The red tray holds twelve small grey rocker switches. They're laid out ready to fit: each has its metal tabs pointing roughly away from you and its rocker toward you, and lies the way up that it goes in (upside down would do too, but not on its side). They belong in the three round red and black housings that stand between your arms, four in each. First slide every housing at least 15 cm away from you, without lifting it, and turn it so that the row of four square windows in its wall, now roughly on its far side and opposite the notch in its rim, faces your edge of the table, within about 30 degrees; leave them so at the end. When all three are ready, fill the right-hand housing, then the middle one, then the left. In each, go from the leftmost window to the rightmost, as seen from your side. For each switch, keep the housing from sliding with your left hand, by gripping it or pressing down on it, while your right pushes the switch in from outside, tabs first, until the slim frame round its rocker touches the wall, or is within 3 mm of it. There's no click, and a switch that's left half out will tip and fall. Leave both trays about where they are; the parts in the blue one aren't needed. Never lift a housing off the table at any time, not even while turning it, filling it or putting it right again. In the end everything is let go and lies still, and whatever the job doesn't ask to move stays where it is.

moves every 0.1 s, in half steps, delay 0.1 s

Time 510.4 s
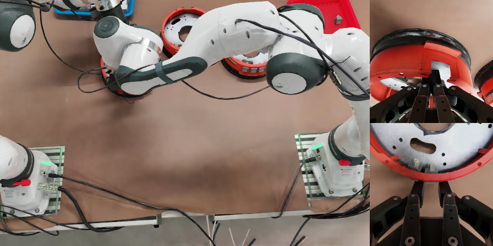C570 R452758375500600500599500515024e561647349 L447761417526586457583502555000e397627357

R500500504 L492568483
R500500504 L492568483
R500500504 L492568483
R500500504 L492568483
R500500504 L492568483
R500500504 L492568483
R500500504 L492568483
R500500504 L492568483
R500500504 L492568483
R500500500 L492568483
L492568483
L492568483
L492568483
R500502500 L492568483
R500504500 L492568483
R500504500 L492568483
R500504500 L492568483
R500504500500500500514 L492568483
R501504498500500500507 L492568483
R501504498500500500518 L492568483
R499504497500500500512 L492568483
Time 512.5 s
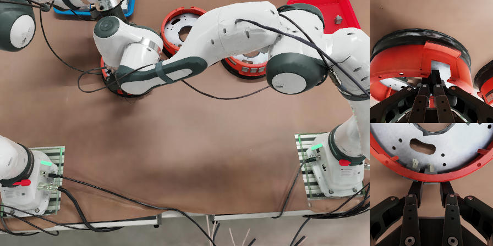C570 R452758376501600500599499515033e561647349 L447761417526586457583502555000e397627357

R498500495499500502509 L492568483
R498500495 L492568483
R496498494 L492568483
R496498494 L492568483
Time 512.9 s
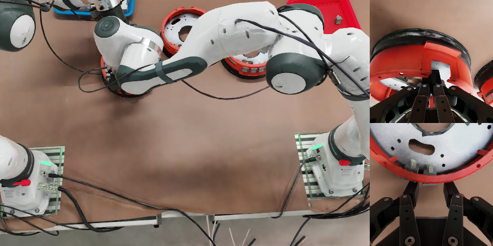C570 R452758375501600500599499515042e561647349 L447761417526586457583502555000e397627357

R496498494 L492568483
R498498495 L492568483
R498498495 L492568483
R500500496 L492568483
R503500495 L492568483
R504500486499502497500 L492568483
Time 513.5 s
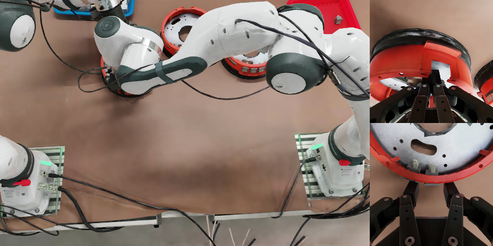C570 R451758375500600500599500515042e561647349 L447761417526586457583502555000e397627357

R505500476 L492568483
R505500465499510497500 L492568483
R507500457499516497500 L492568483
R506498463501516498500 L492568483
R508494473501512498500 L492568483
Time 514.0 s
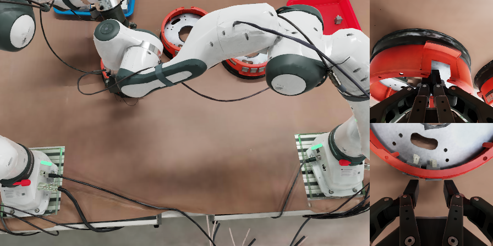C570 R450760371499600500599501511042e561647348 L447761417526586457583502555000e397627357

R511492485501508498500 L492568483
R512490493 L492568483
R513488495 L492568483
R512488493501504498460 L492568483
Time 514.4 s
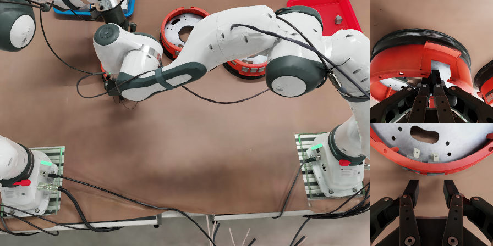C570 R450760371499600500600501509042e561647348 L447761417526586457583502555000e397627357

R512488493501504498460 L492568483
R510490493501502498460 L492568483
R506494496501500498475 L492568483
R504498497501500498489 L492568483
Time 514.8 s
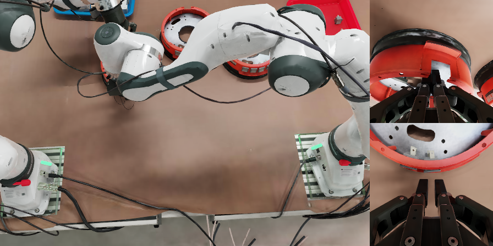C570 R452758370500600500600500508001e562645347 L447761417526586457583502555000e397627357

L492568483
R500504500 L492568483
L492568483
L492568483
L492568483
L492568483
L492568483
R497502507 L492568483
R496502514 L492568483
R495502520 L492568483
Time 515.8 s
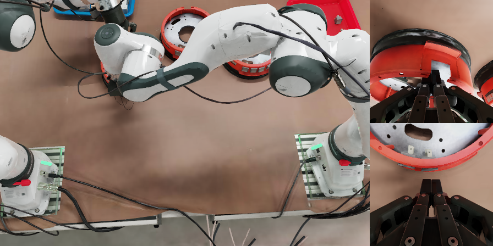C570 R453758370501600500600499508000e562645347 L447761417526586457583502555000e397627357

R493502523 L492568483
R491502518 L492568483
R490502517 L492568483
R488502516 L492568483
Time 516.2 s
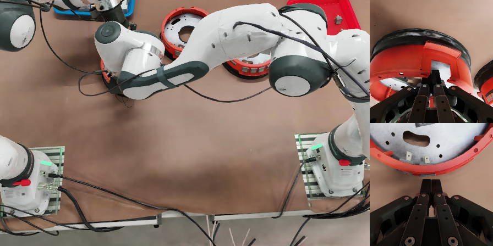C570 R453758373501600501600499507000e562645347 L447761417526586457583502555000e397627357

R488504516 L492568483
R488506516 L492568483
R487506514 L492568483
R489508510 L492568483
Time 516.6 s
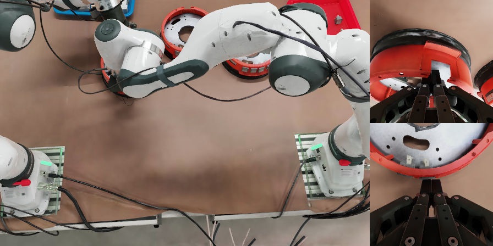C570 R453757374501600501600499506000e562645347 L447761417526586457583502555000e397627357

R488508507 L492568483
R488506507497496501500 L492568483
R488506507497496501500 L492568483
R489506506 L492568483
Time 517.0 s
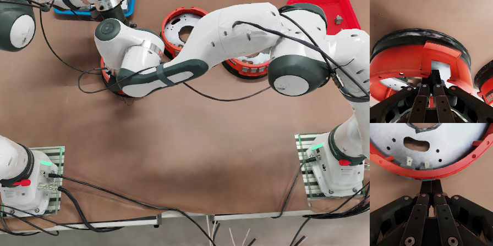C570 R453758374501600501600499507000e562646348 L447761417526586457583502555000e397627357

R492506503 L492568483
R495504502 L492568483
R496502503 L492568483
R500502504 L492568483
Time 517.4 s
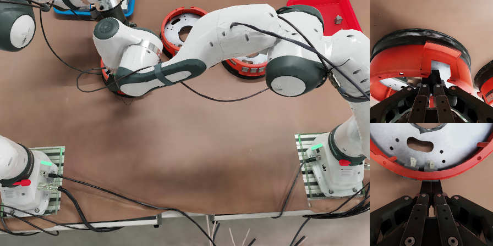C570 R451758374501600500600499508000e561647348 L447761417526586457583502555000e397627357

R500500504 L492568483
R502500505 L492568483
R502500505 L492568483
R502500505 L492568483
R502500505 L492568483
R502500505 L492568483
R502500505 L492568483
R502500505 L492568483
R502500505 L492568483
R502500505 L492568483
R503498493 L492568483
R504496482 L492568483
R505474476500500500514 L492568483
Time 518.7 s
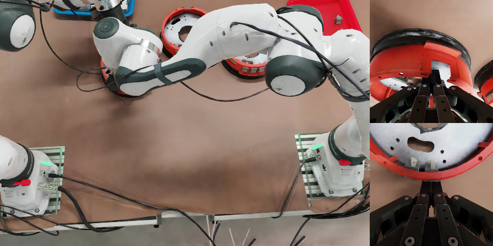C570 R451758374501600500600499508000e561647348 L447761417526586457583502555000e397627357

R506452469500500500509 L492568483
R505410465500500500527 L492568483
R508372460500500500515 L492568483
R511364457501500498527 L492568483
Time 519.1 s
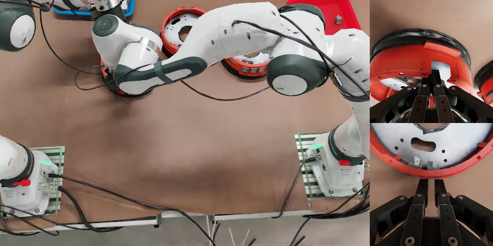C570 R450752374499600500600501508023e562644348 L447761417526586457583502555000e397627357

R514372456499500497515 L492568483
R513416458499500497510 L492568483
R512456461 L492568483
R510486465 L492568483
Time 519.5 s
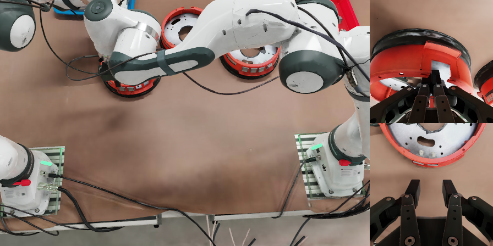C570 R451736373499600502600501509038e565638346 L447761417526586457583502555000e397627357

R509498467 L492568483
R509498467 L492568483
R507496470 L492568483
R507494477 L492568483
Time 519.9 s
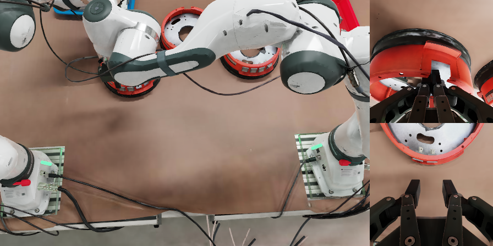C570 R451737370500600501600500509038e566638345 L447761417526586457583502555000e397627357

R506492487 L492568483
R508492497 L492568483
R507492503 L492568483
R505494504 L492568483
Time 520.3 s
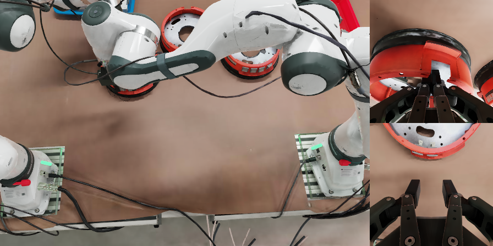C570 R452736368500600500600500508038e566637344 L447761417526586457583502555000e397627357

R503498504 L492568483
L492568483
L492568483
L492568483
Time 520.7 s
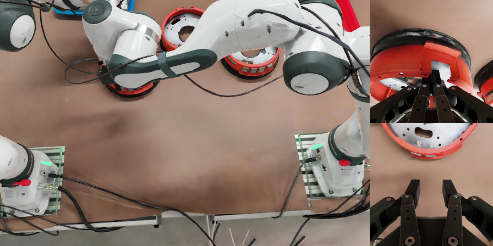C570 R452735368501600500600499508038e566636344 L447761417526586457583502555000e397627357

L492568483
L492568483
L492568483
L492568483
L492568483
L492568483
L492568483
L492568483
L492568483
L492568483
R499502506e499502502 L492568483
R507506519e500502504 L492568483
R518514537501496498500e503500508 L492568483
R534524560500492496500e507498514 L492568483
R551532584501488494500e511496519 L492568483
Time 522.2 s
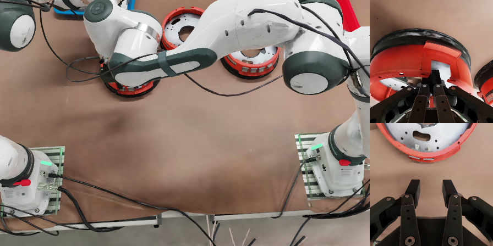C570 R454737372502600501600498508038e567637345 L447761417526586457583502555000e397627357

R571540604499484493500e516492523 L492568483
R589544621499484493500e520488527 L492568483
R604546635499482493500e524484529 L492568483
R624546645497480492500e530478530 L492568483
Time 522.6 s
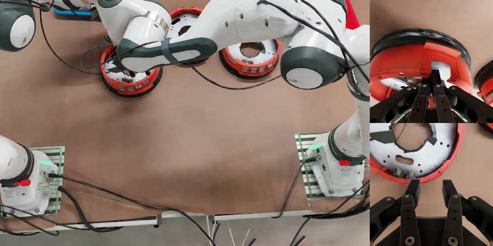C570 R465743391506600501599493514038e568636349 L447761417526586457583502555000e397627357

R645542652497480492500e535474530 L492568483
R666538655495480491500e539470529 L492568483
R685532656495480491500e544466529 L492568483
R703528651493480492500e548464529 L492568483
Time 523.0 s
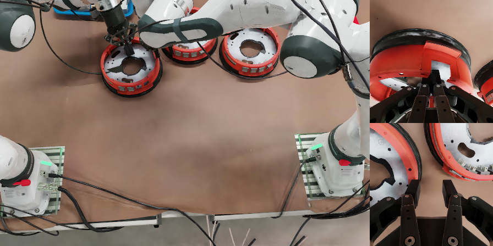C570 R489751417512599500597488523038e572635354 L447761417526586457583502555000e397627357

R719526645492480494500e552462526 L492568483
R500500500500500500500 L492568483
R500500500 L492568483
R465492479 L492568483
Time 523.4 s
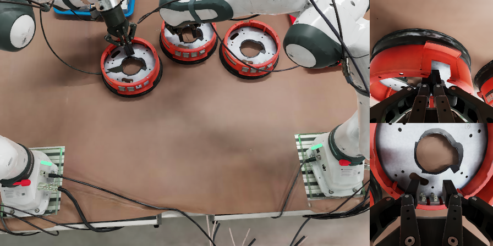C570 R502752428513599498596487524038e575634357 L447761417526586457583502555000e397627357

R477494487 L492568483
R489496499 L492568483
R496498505e504502511 L492568483
R497498505e504502511 L492568483
